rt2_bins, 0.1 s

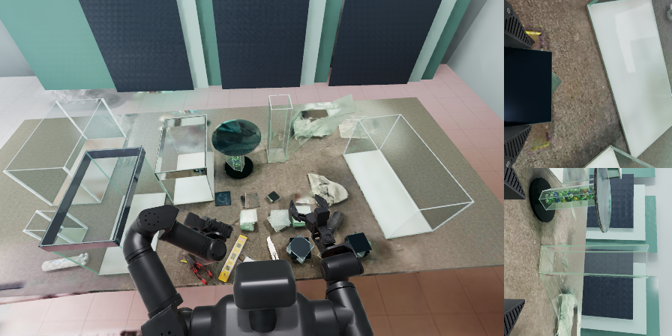R 482 -220 253, 95 18 -24, 18 -98 -1, 108. L 395 281 126, 22 54 -81, 93 -36 1, 89. Camera -62 15 1178, 62 -2 -79, -6 -100 -3

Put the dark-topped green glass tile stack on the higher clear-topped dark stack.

0 128 128 128 128 128 128 0 129 128 126 128 128 128 140
